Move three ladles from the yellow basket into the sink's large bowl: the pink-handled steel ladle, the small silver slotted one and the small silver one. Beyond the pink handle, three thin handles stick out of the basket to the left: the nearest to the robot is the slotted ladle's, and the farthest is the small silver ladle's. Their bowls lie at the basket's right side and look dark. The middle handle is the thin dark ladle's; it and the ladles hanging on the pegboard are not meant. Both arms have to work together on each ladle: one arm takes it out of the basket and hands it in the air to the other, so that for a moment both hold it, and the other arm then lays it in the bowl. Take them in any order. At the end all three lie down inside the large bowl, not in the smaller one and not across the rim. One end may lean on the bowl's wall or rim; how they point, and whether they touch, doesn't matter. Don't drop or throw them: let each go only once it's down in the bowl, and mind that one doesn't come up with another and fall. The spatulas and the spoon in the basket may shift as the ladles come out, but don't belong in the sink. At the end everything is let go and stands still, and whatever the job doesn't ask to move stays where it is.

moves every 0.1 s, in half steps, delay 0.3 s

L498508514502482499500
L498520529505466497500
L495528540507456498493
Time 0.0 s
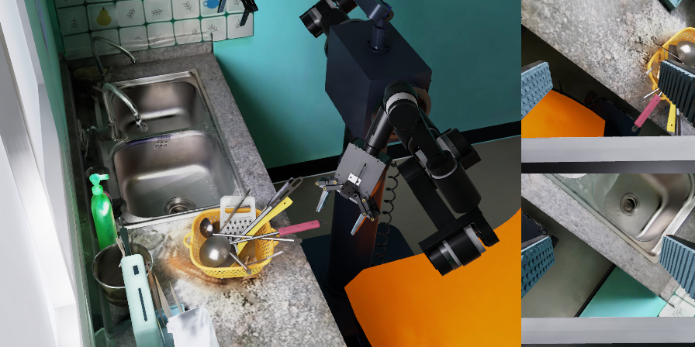C541 R474774766471595490421482558086 L543775527470595490420480556086

L495532546509446496493
L494534550507444496490
L494534550507444496500
L496534551509444496500
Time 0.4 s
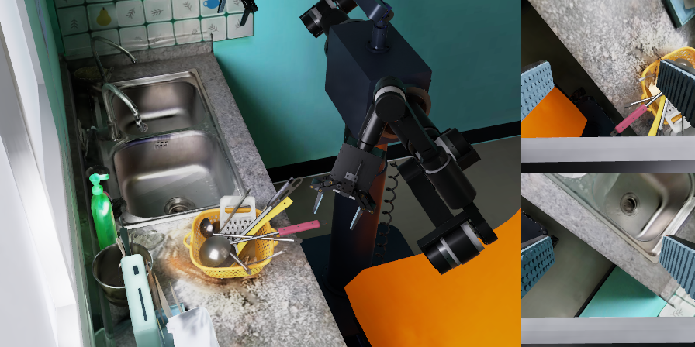C541 R474774766471595490421482558086 L542779532473595486407478528082

L495534553510444495500
L495534553508444494493
L496534551507444496493
L494532548509444496491
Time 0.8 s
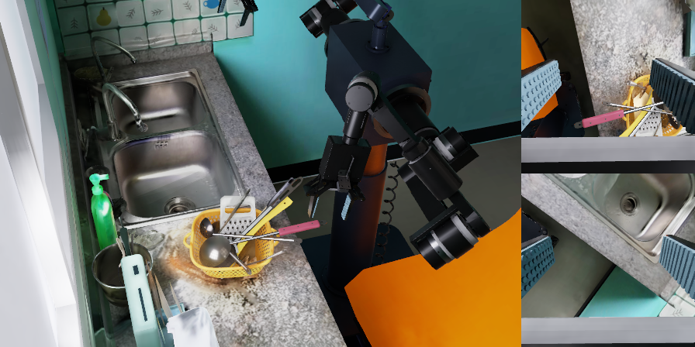C541 R474774766471595490421482558086 L540786543482597482404479481076

L494534550510444495500
L496534551510444495495
L497534553509444496500
L495534553509442496494
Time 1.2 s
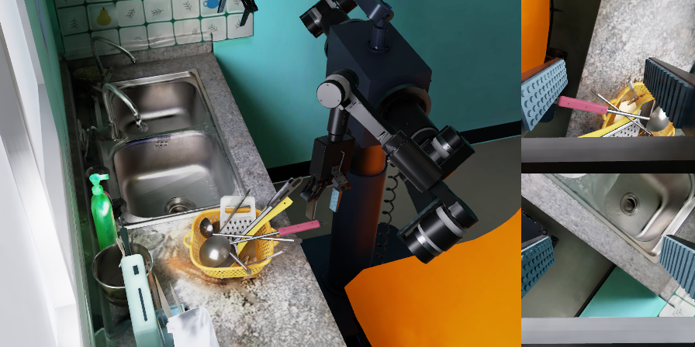C541 R474774766471595490421482558086 L538792553491598483423483439067

L496534551510442495500
L496534551510444495494
L496532551509444496500
L497534547509448496494
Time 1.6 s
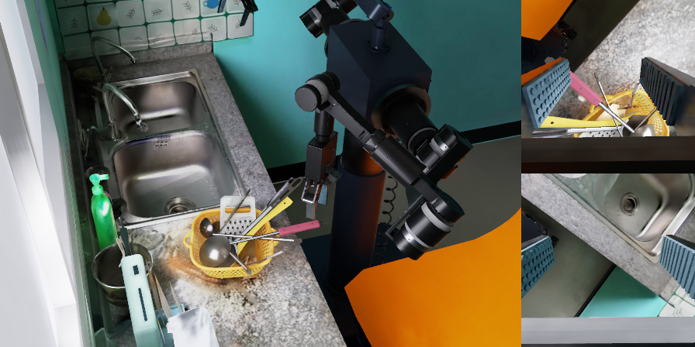C541 R474774766471595490421482558086 L536799564499599488458489410060

L497536547509450496500
L499546541507454496495
L500556535507462496500
L505554520505480497500
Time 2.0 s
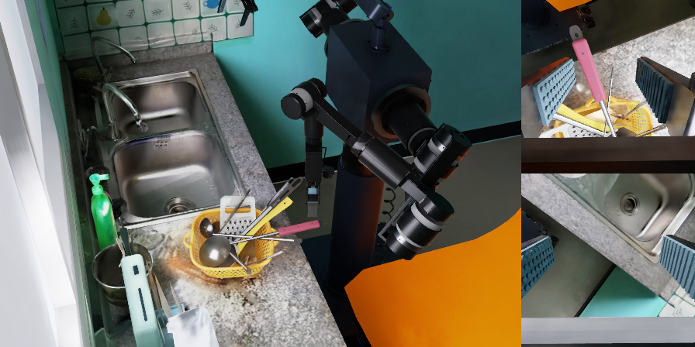C541 R474774766471595490421482558086 L534806574504600496500496400053

L509550507
L506528502
L504508501
hold
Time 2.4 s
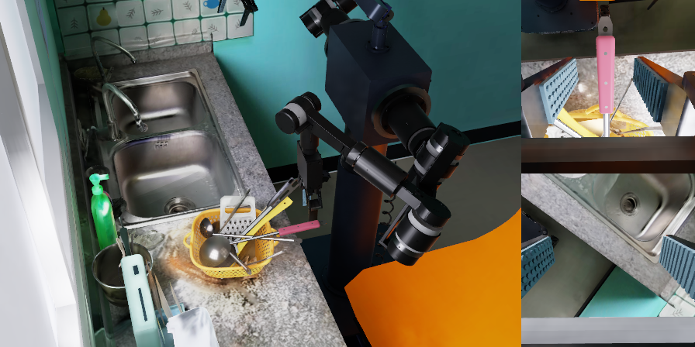C541 R474774766471595490421482558086 L534817580505600501523500403050

L504500501
L504500501
L504512501
L504524501
L506540502499500498495
L508552502499498498495
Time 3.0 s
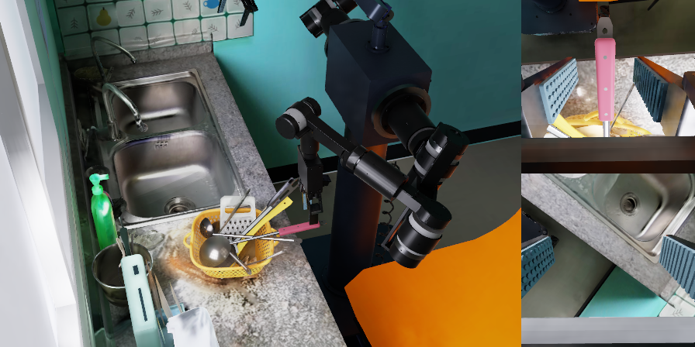C541 R474774766471595490421482558086 L534820580506600502523500403050

L508544502501500498494
L506534500
L502516499500500500460
L502504501500498500460
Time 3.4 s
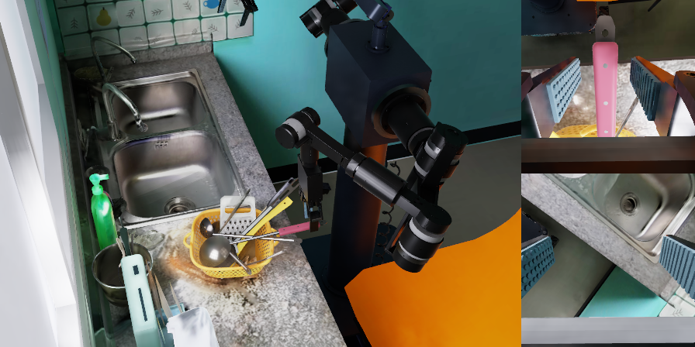C541 R474774766471595490421482558086 L535828580507600501523499403045

L502500501500500500469
L500500500500500500478
L500500500500500500478
L500500500501500498478
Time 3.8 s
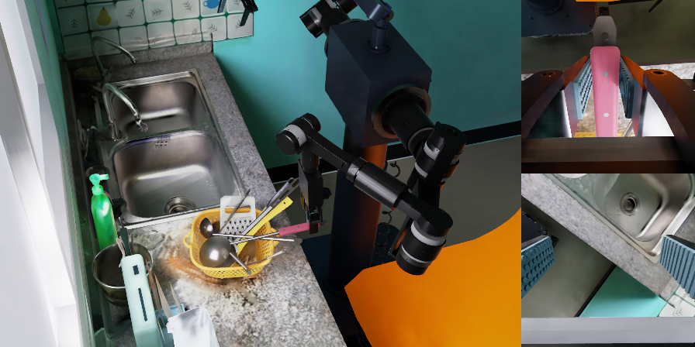C541 R474774766471595490421482558086 L536832580507600501523500403022

hold
hold
hold
hold
R499504468498492499500 L500490500
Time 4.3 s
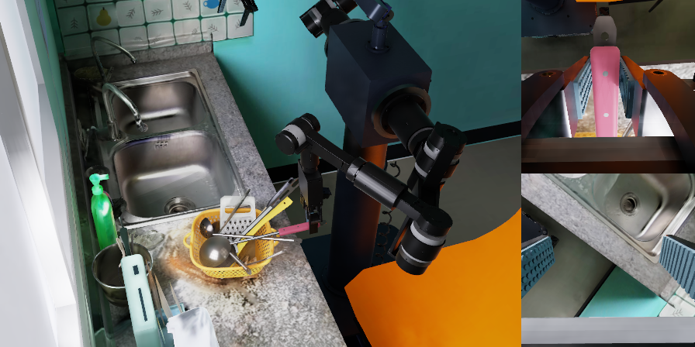C541 R474774766471595490421482558086 L536832581507600501523500403022

R497510437498484499500 L500482500
R495514409496478501493 L500456500
R494516392496474501493 L500432500
R494518384496470499490 L493412504499504502490
R496520382496470499500 L488402507499508502490
R496520382496472501495 L463430521497526503490
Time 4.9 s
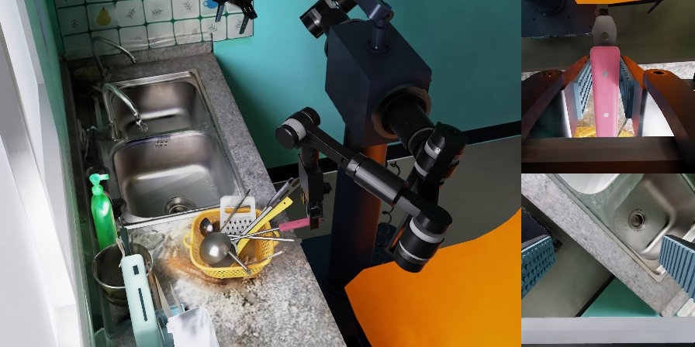C541 R473776751472595484414482548082 L536825580508600501523499403022

R496518382496472501500 L441460533496542505490
R496518384494470498493 L432486541496546505490
R494520384494470498500 L428502542496548507490
R496520384496472499494 L428506540496548507490
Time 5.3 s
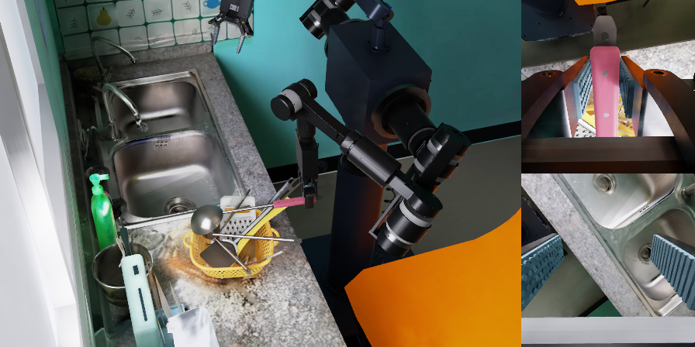C541 R471780726476594475406483529073 L530809583506600499510499400022

R498518385496472499500 L428506540495546505490
R496520382496472501494 L426508541495548505490
R496520382496472501500 L430508542496548505490
R496520382496470499494 L428506542496546505490
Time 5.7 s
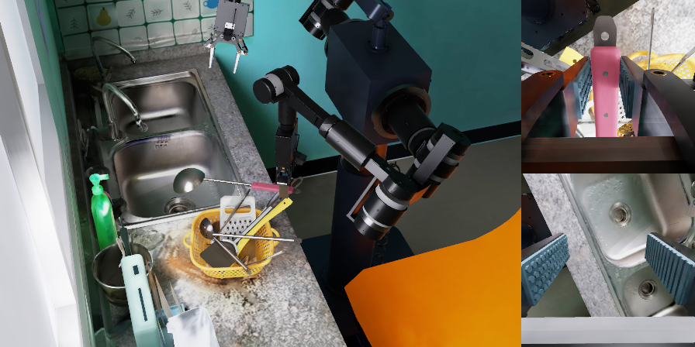C541 R470784701483593467402485508066 L515808592500600495473495404022

R498518385496472499500 L428506540496548507490
R499520381494472498494 L428508542496548507490
R498520385494472498500 L430508540495546505490
R500524390496476499494 L430508542495548505490
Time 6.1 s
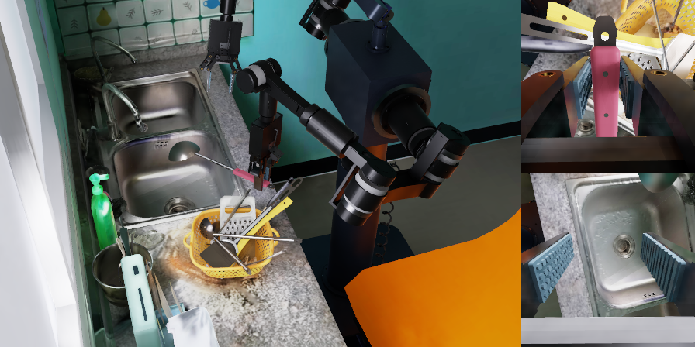C541 R468787676490591461402484488059 L499809600493600493441490420022

R501528394496480499500 L427506544496548505490
R506538406498486499500 L440506537498538506490
R512544420500492500500 L454506529499530504490
R513540439 L475504514498516501490
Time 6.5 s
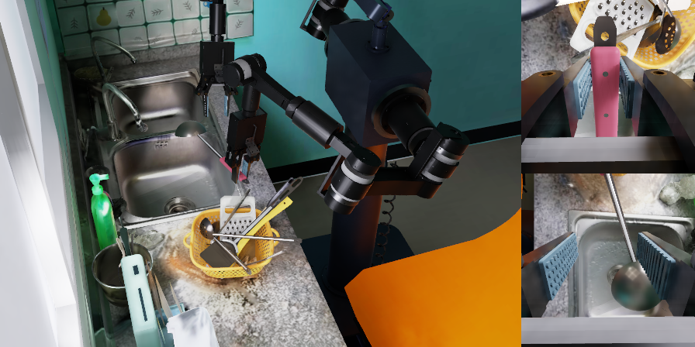C541 R467792653498590456406484470052 L484811608486599493416485448022

R508532457 L495502505
R504516478
R502506494
hold
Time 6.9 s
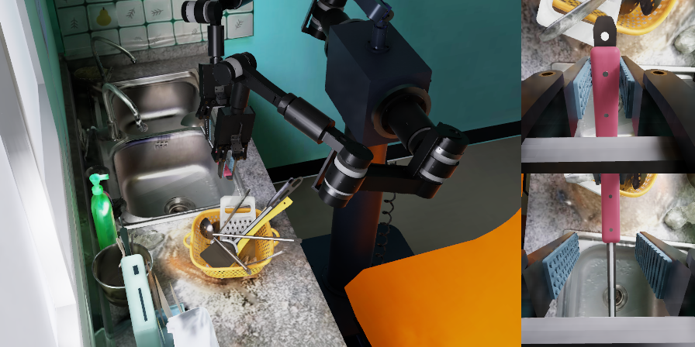C541 R469799637501590455408483464050 L476812613483598494409482464022

hold
R500510494
R499522487
R498538479500500500495
R497548474498500499495
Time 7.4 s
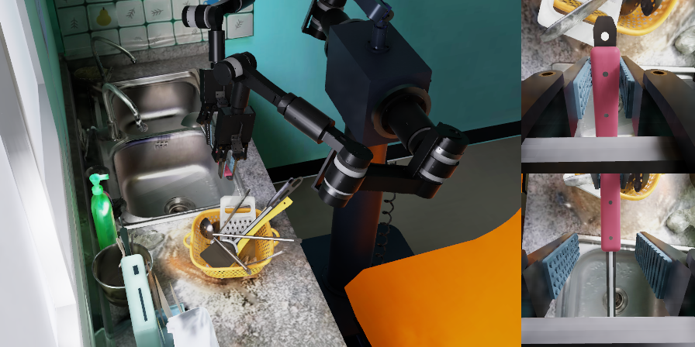C541 R470801635501590456408484464050 L476812613483598494409482464022

R498540479498500499494
R499530483
R501516490500498500460
R501504498500498500460
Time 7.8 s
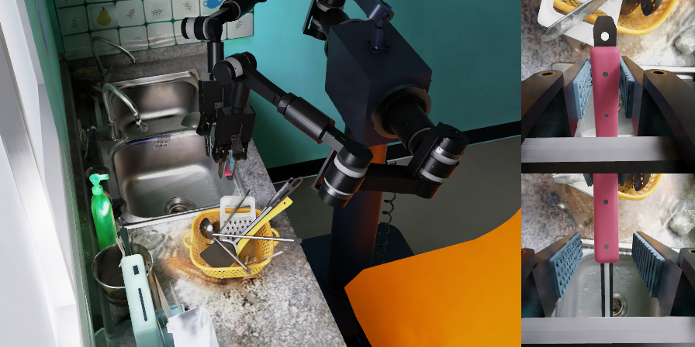C541 R469809631501589455408483465045 L476812613483598494409482464022

R500500500500500500468
R500500500500502500479
R500502500500500500479
R498500499500500500479
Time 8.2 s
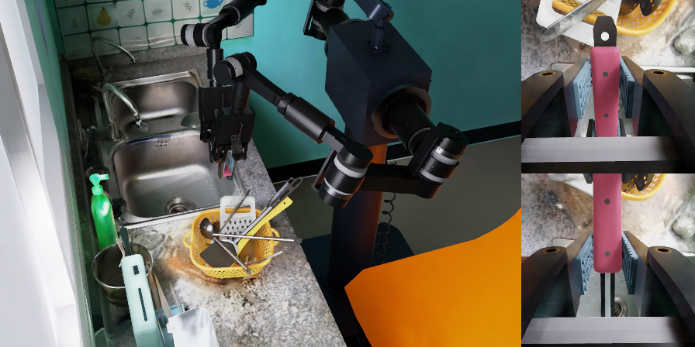C541 R469812629502589455408483464022 L475812613483598494409482464022

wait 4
R499500502 L499500502500500500528
R499500504 L497500503500500500528
R490500526 L509500476500502500526
R480500548 L521500450500502500509
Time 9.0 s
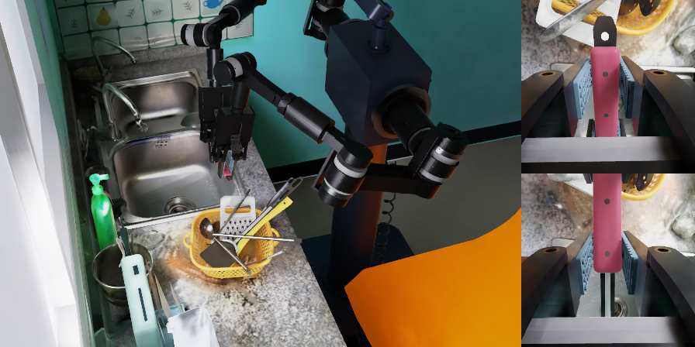C541 R469812629502589455408483464022 L475812613483598494409482464022

R460518568502512501490 L545500423500484500500
R446536578502522501490 L566500409499470502500
R442552564504528499490 L580500417499454502496
R444560549504532499490 L586500431499442502500
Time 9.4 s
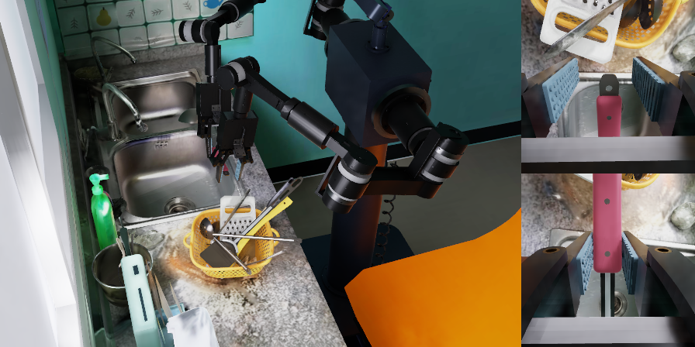C541 R466812636500589455408483466022 L479812606483598494409482462048

R449562541504532501490 L587500437498440501493
R447564541504534499490 L590500439498440501500
R446568536504534499490 L588502440500442500495
R444574534506534500490 L590504439500442500500
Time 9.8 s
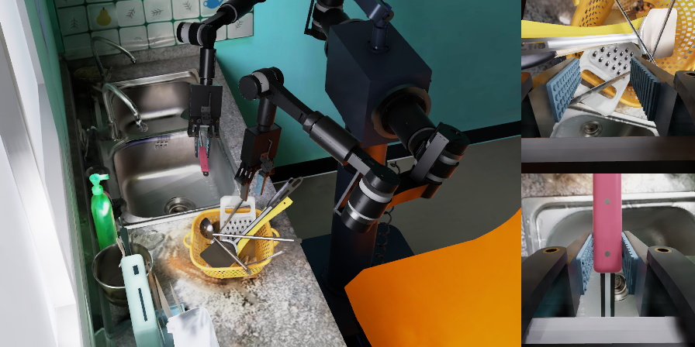C541 R455823648491590458402484486022 L496812590485598487430481431044

R443586525504532499490 L576520445498450501495
R443596517502530499490 L560538451498458501500
R449606502502526499490 L533546466500478500500
R456608487502520499490 L507546483
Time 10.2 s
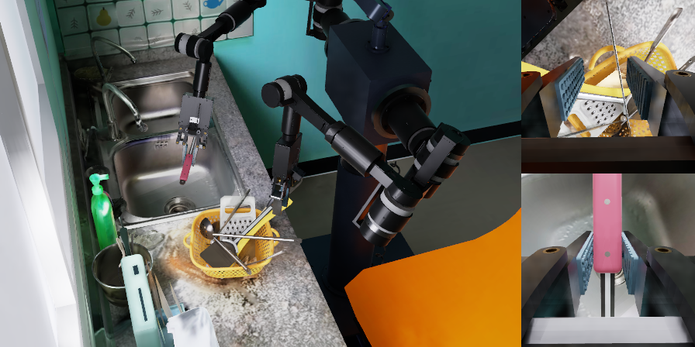C541 R442838656482592465402485512022 L515814578492598482467480408038

R462608479501514498490 L500526494
R465606477501514498490 L499506498
R472598482501510498490
R480592484
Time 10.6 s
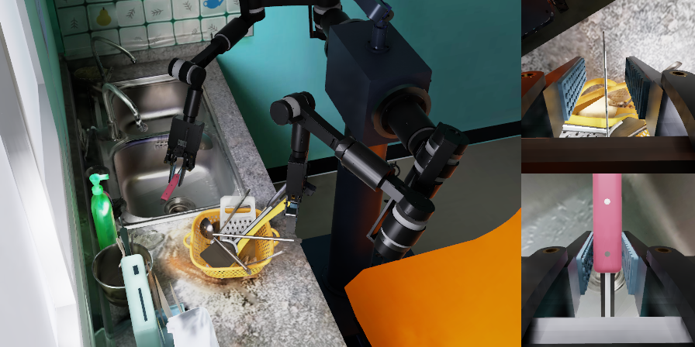C541 R431860656476592470406486530022 L521822572494598480481480404036

R486584492500502500490
R491578493
R497556497
R501536498
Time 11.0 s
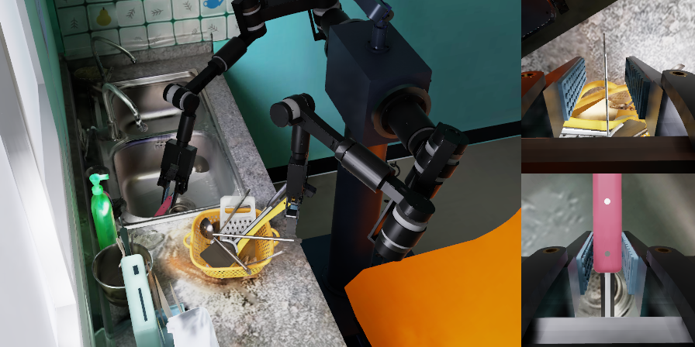C541 R425880652475593472408487537022 L522823572495598480481480404036

R500522500
R500514500
R500508500
hold
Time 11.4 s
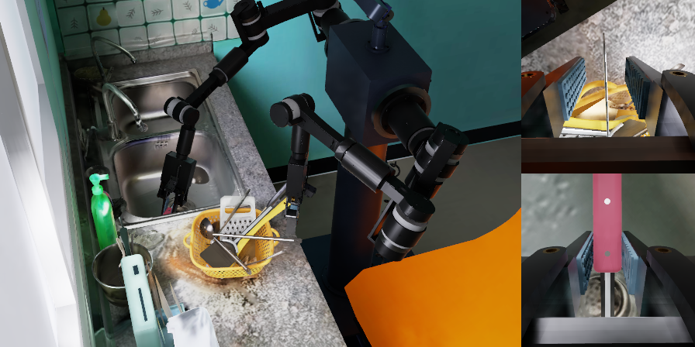C541 R424891652475593472408487537022 L522823572495598480481480404036

hold
hold
hold
R500500500500500500526 L501514498
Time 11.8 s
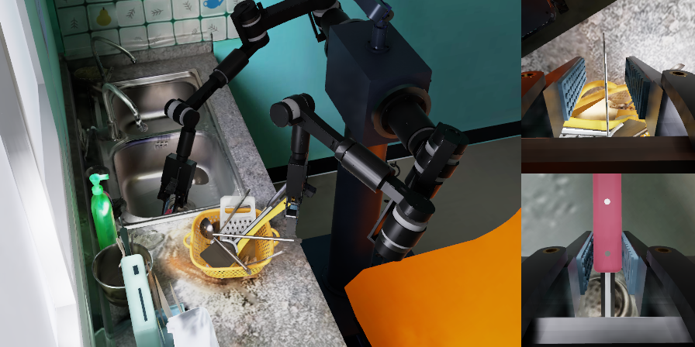C541 R424892652475593472408486536022 L521823572495598480481480404036

R500500500500500500526 L501526496
R500500500500500500524 L500542492500498500492
R500500500500500500508 L501552490500496500492
R505484505 L501544490500496500491
R508470509 L500532494
R515442515499494502500 L501518496500500500474
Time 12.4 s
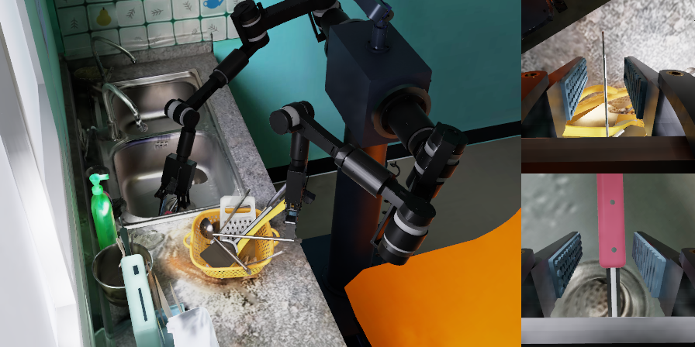C541 R424892652475593472408487537046 L521829571494598480482479404030

R522420517499490502500 L502506499498500499474
R532400511497480503500 L500500500500500500486
R539384509495474505500
R541382508493472504500
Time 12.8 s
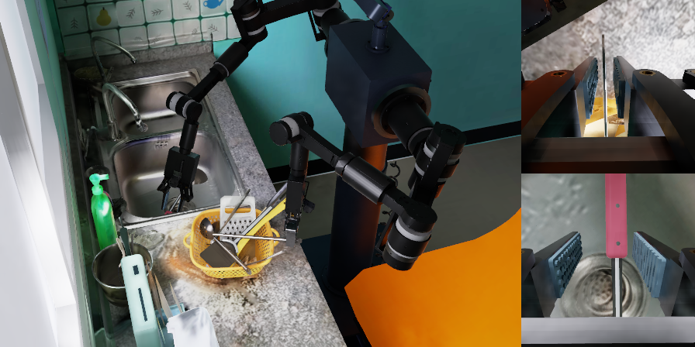C541 R427884653476592471407486534046 L521835569494598480483479404008

R539384509495472505500
R531404509495480503500
R524428505495484503500
R511464505498492501500
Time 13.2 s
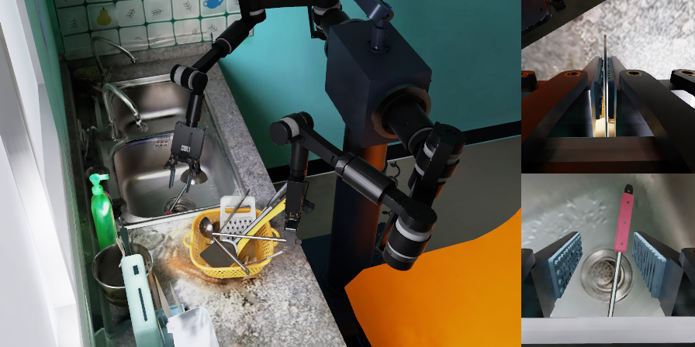C541 R436860655480591463402485516046 L521835569494598480483479404003

R504490501
R500498500
hold
hold
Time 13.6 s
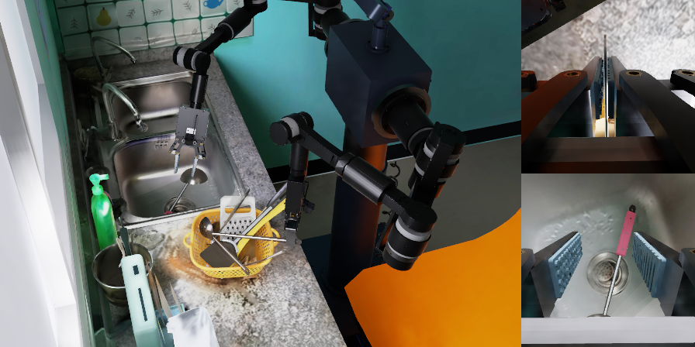C541 R440848656482589459402483507046 L521835569494598480483479404003

R509482496502496501500 L498498499500496500497
R519462493500492500500 L496494501500494500497
R528440489500486500500 L496474501500492500497
R535428487500484500500 L496456501498490499497
R535422487499484502500 L496434501500494500497
R537422488499484502500 L498416501
